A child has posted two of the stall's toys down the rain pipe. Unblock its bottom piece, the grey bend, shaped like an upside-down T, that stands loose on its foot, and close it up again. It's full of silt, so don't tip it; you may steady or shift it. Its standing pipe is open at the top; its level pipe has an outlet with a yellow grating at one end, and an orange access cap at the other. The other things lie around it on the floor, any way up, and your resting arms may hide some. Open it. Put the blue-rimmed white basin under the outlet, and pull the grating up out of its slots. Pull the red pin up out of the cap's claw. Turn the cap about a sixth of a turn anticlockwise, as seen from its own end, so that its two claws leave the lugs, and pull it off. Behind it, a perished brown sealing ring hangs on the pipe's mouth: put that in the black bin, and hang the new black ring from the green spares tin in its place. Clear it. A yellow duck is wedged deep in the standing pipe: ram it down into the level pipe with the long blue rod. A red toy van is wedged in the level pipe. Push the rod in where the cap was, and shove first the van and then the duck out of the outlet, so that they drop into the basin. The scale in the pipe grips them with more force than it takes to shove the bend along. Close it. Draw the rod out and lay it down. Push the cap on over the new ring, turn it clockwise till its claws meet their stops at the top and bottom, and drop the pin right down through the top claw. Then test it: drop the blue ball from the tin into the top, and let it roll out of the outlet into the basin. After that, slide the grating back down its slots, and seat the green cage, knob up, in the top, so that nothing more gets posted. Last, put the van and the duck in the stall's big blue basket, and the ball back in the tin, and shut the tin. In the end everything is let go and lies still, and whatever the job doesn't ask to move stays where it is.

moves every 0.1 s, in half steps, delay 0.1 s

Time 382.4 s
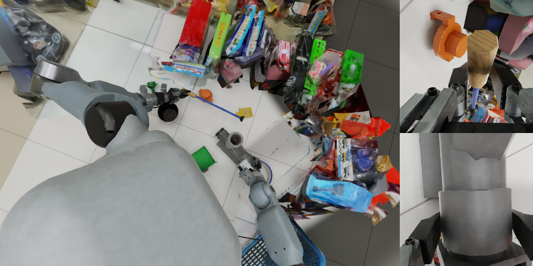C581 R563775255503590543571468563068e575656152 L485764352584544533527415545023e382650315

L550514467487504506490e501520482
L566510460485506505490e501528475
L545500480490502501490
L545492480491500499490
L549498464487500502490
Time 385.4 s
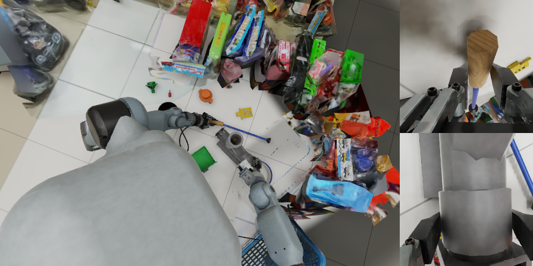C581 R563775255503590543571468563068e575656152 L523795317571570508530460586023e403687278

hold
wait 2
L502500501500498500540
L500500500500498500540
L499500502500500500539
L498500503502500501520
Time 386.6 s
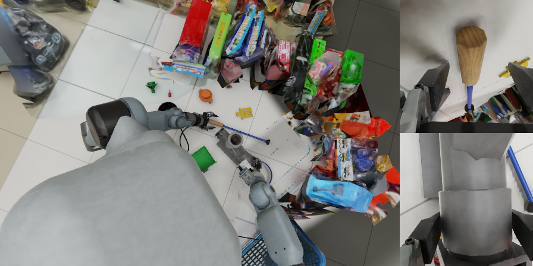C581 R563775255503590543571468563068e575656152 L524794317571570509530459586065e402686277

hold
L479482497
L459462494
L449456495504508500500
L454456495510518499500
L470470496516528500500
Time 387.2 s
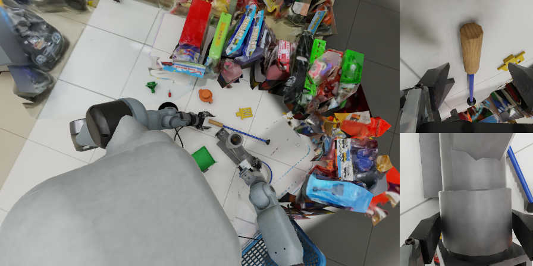C581 R563775255503590543571468563068e575656152 L517788316572569508533457584065e396681278

L483486497519532500500e483482525
L491490495519534500500e491488527
L488496497518532501500
L487496499521532501500
L490496494519532500500
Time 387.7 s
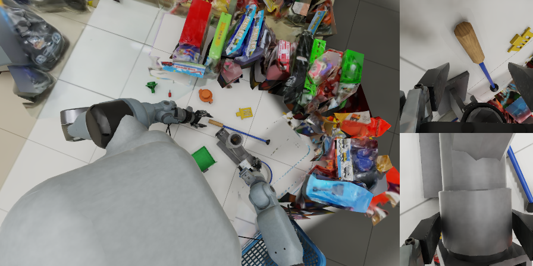C581 R563775255503590543571468563068e575656152 L513783316573569499554444562065e391676286

L490496494518534501500
L488496497521534501500
L488492500521534501500
L486492496518532501500
L489490498519534500500
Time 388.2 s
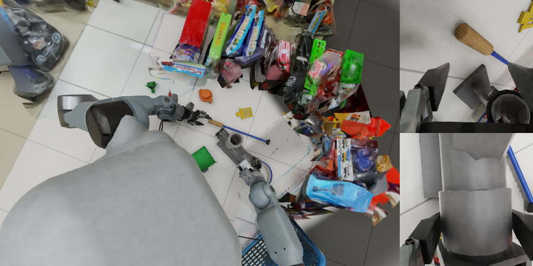C581 R563775255503590543571468563068e575656152 L510782315570571490569435532065e389671297

L488490497519534500500
L487490499519532500500
L487490499520532498500
L485490498520534498500
L483492501521534501500
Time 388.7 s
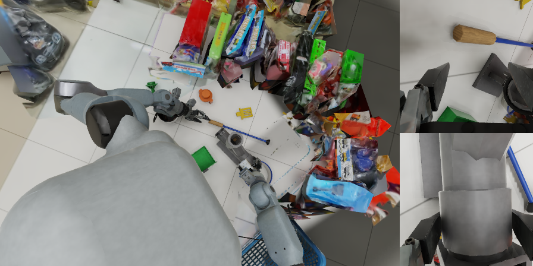C581 R563775255503590543571468563068e575656152 L508779315567572483573432497065e389665308

L484490504521532501500
L486488503520532498500
L487490506520532498500e508466552
L485492510520532498500e510464553
L487490513523532497500
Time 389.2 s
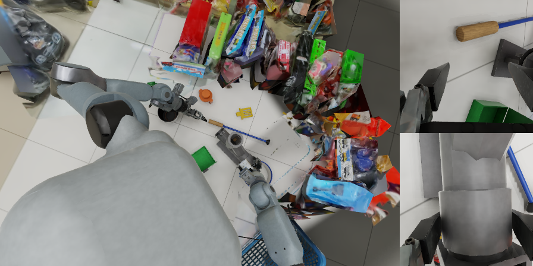C581 R563775255503590543571468563068e575656152 L504776316562576478567435463065e389658319

L487490513523532497500
L489490514521532496500
L490492520521532496500
L490492524521530496500
L491492527521530496500
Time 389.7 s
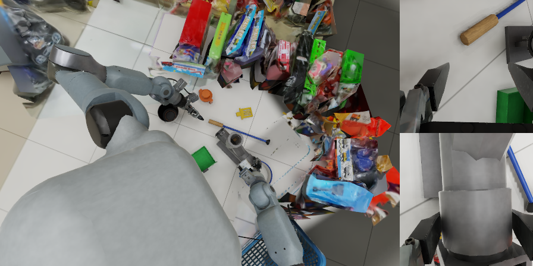C581 R563775255503590543571468563068e575656152 L502774320557578476549444433065e392650328

L491494527520532498500
L490496529520532498500
L490496532520532498500
L490498532520532498500
L491496534520532498500
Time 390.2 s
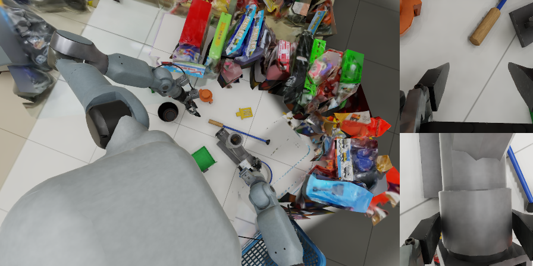C581 R563775255503590543571468563068e575656152 L499772325552581474524457413065e396644336

L491496534517532499500
L492496533519534500500
L493498535519532500500
L496496530518532501500
L496498530517534503500
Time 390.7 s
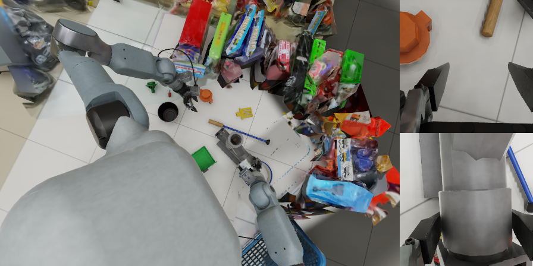C581 R563775255503590543571468563068e575656152 L497771332545585473494472404065e400641341

L498496527517534503500
L497496528517532503500
L498496522517532503500
L502496520519532504500
L502496515517532506500
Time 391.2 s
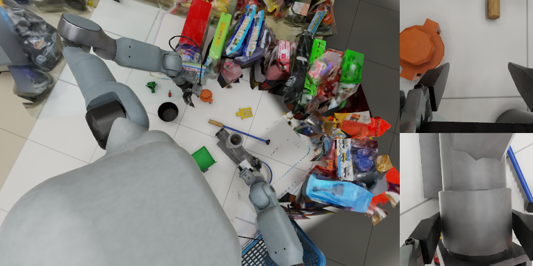C581 R563775255503590543571468563068e575656152 L496771337534591474465487407065e404640344

L507496511516534505500
L510496511517534506500
L512496507517532506500
L516496505516532505500
L516498505517532506500
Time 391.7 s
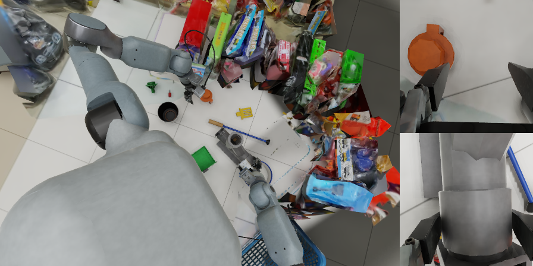C581 R563775255503590543571468563068e575656152 L496770340521596481438498422065e408642346

L519498504520530505500
L521498501520530505500
L521498501519530507500
L523500500519530507500
L524500503522528506500
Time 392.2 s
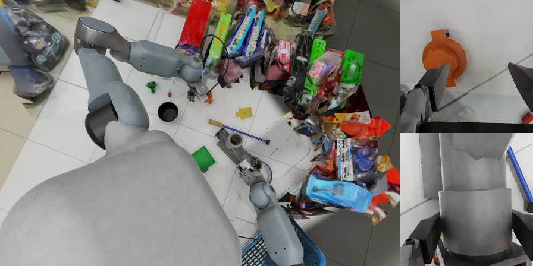C581 R563775255503590543571468563068e575656152 L498771342511599495418506444065e413647347

L522500502524528507500
L523502500524528507500
L523504500524526507500e528540491
L522504502525524508500e530542490
L522504502525524508500
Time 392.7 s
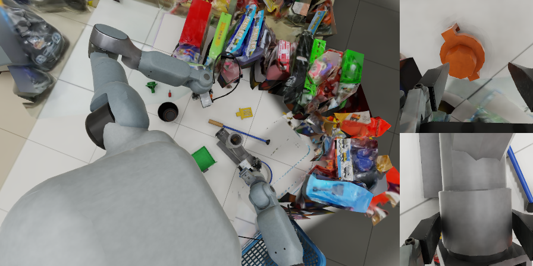C581 R563775255503590543571468563068e575656152 L503772345504598517406510469065e420654347

L514504497513514506500
L511506497515512507500
L511506509524516507500
L511508497516512505500e517532484
L503508502518512509500e516534482
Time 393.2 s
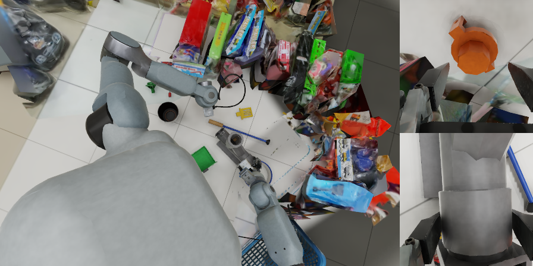C581 R563775255503590543571468563068e575656152 L506773346502594534401508485065e427661345

L505510508524514510500
L504512498515510507500
L500510500513508506500
L501508510519508507500
L499510497511506504500e507526481
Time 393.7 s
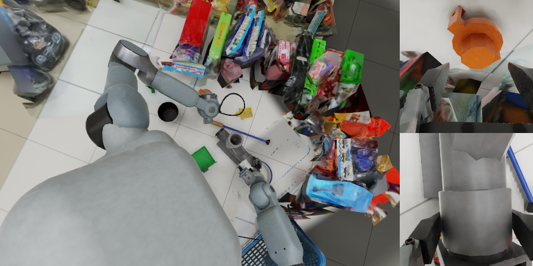C581 R563775255503590543571468563068e575656152 L507775348501588548400504496065e431667342

L499506497e497514486
L496502502
hold
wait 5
L500516512
L499530521
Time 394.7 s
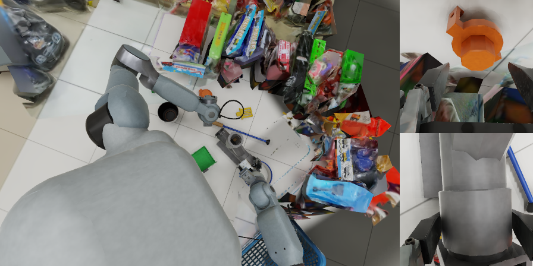C581 R563775255503590543571468563068e575656152 L507776348501585552400502499065e432670340

L496524519
L495520516e491516483
L499520513e491518480
L496522514
L498514511
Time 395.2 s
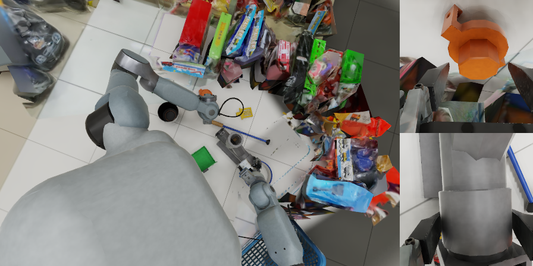C581 R563775255503590543571468563068e575656152 L506782352501585552400502499065e431673337

L499510509
L500512507
L500514507e494514482
L500514507e493516481
L498514508
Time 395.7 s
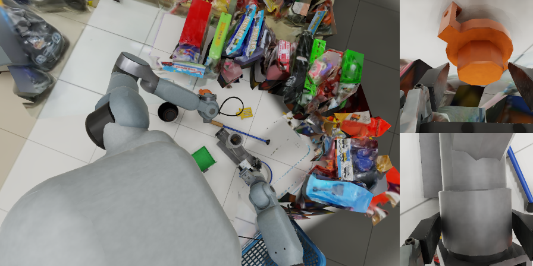C581 R563775255503590543571468563068e575656152 L506785354501585552400502499065e431675335

L498508508
hold
hold
hold
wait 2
L501500498500500500460
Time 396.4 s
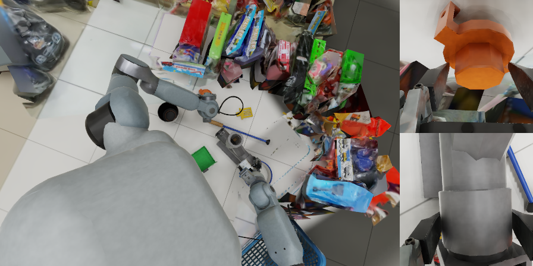C581 R563775255503590543571468563068e575656152 L506787355501585553400502498065e431676334

L500500500500500500460
L500500500500500500460
L500498500500500500460
L499498502500500500460
L499498502500500500460
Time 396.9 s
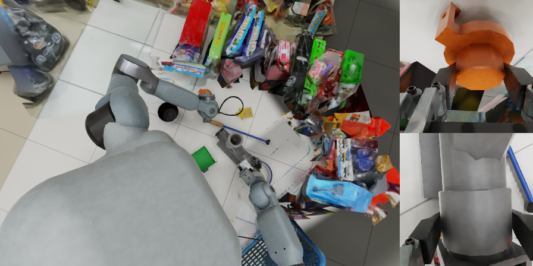C581 R563775255503590543571468563068e575656152 L506787355501585552400502498046e431676334

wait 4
L502472501
L501444498
L507444485487492494490
L513456471475486492490
L513472471470484491490
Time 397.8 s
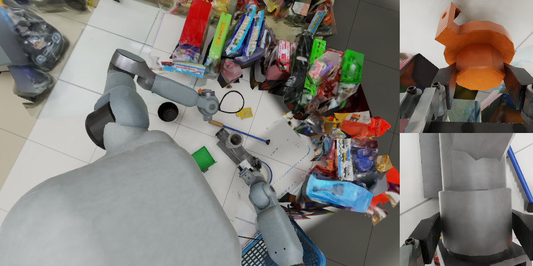C581 R563775255503590543571468563068e575656152 L506779352500589546400502494046e428672337

L511486467468482490490
L510494468470482489490
L509494470471482490490
L506494471470482491490
L507494469468482490490
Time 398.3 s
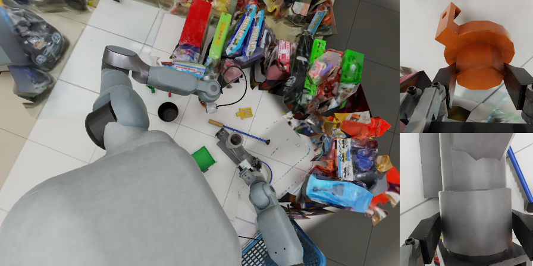C581 R563775255503590543571468563068e575656152 L508776341502598518403506477046e423668338

L507496474470482491490
L504496474470482491490
L505496473470482491490
L501498475470482491490
L503500472468482490490
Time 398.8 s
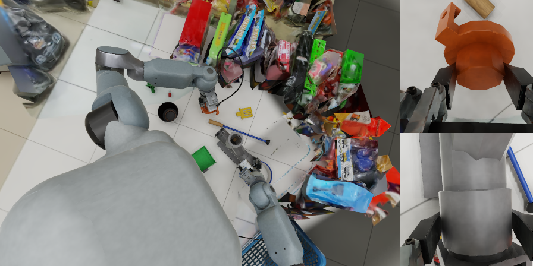C581 R563775255503590543571468563068e575656152 L511774331510599489408505461046e419668336

L502500473469482493490
L502500473469480493490
L504498470467480492490
L502500469469482493490
L502500469469482493490
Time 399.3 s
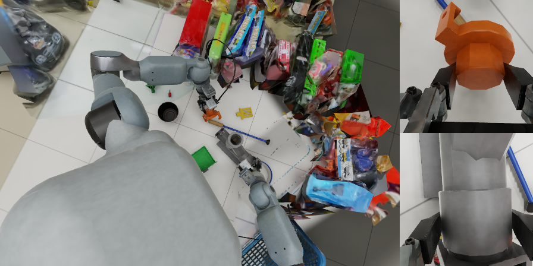C581 R563775255503590543571468563068e575656152 L513772321522590463416498446046e415669333

L504500467467482492490
L501502468467482492490
L501502468466480494490
L500502469468482495490
L499504483483490497490
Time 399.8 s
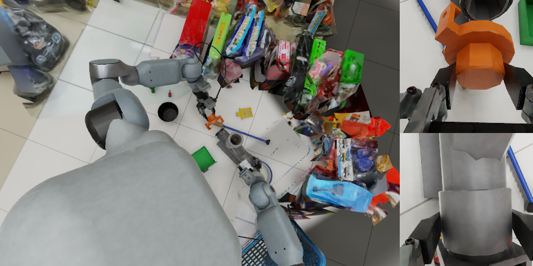C581 R563775255503590543571468563068e575656152 L515770312536574443425487435046e413673328

L499504486485490498490
L504498481481490496490
L500502481483492497490
L499502486486492496490
L499500486486492496490e499502497
